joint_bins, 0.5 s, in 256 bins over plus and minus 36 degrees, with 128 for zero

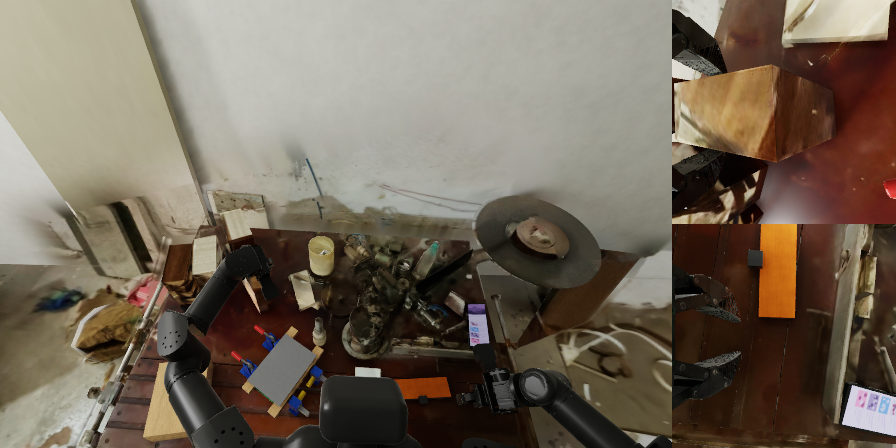R joints -73 -102 85 -133 -124 53 -41, 261 -366 74, 20 3 -98, 14 -99 -1, 39. L joints -76 47 -67 -67 -49 -33 -73, 637 388 132, 39 29 -87, -59 81 1, 79. Camera -92 34 1226, 68 4 -74, 7 -100 1

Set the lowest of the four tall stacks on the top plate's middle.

128 128 128 128 128 128 128 108 115 127 131 131 139 117 112 103
